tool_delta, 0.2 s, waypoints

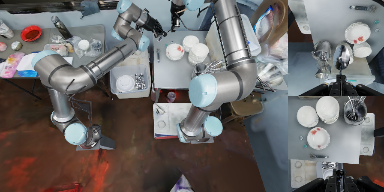R 170 654 702, 0 100 0, 6 0 -100, 13. L 124 695 704, 76 64 4, -6 0 100, 5. Camera 1076, -1 92 38, 100 1 0

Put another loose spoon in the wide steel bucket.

R500500500500500500487 L500500500500500500520
